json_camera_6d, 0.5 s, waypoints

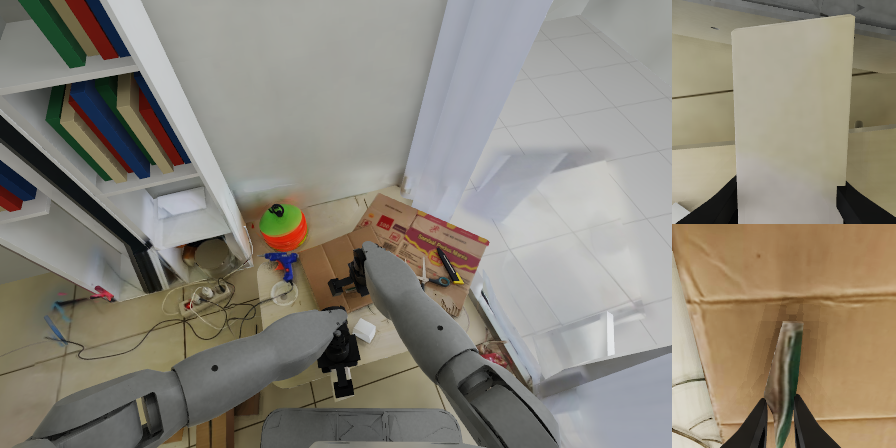R 80 188 996, -1 50 87, -36 -81 46, 16. L 8 370 868, 6 71 70, -98 16 -8, 42. Base. Camera 990, 0 -51 -86
{"right": {"position": [0.080, 0.188, 0.996], "rotation": [-0.934, 0.305, -0.187, -0.358, -0.813, 0.460], "gripper": 0.016}, "left": {"position": [0.008, 0.370, 0.868], "rotation": [0.166, 0.685, -0.709, -0.985, 0.156, -0.080], "gripper": 0.042}, "base": [0.000, 0.000, 0.000]}

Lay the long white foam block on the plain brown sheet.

{"right": {"position": [0.077, 0.209, 1.003], "rotation": [-0.929, 0.311, -0.202, -0.371, -0.798, 0.475], "gripper": 0.033}, "left": {"position": [0.012, 0.348, 0.815], "rotation": [0.161, 0.677, -0.718, -0.985, 0.151, -0.078], "gripper": 0.040}, "base": [0.000, 0.000, 0.000]}
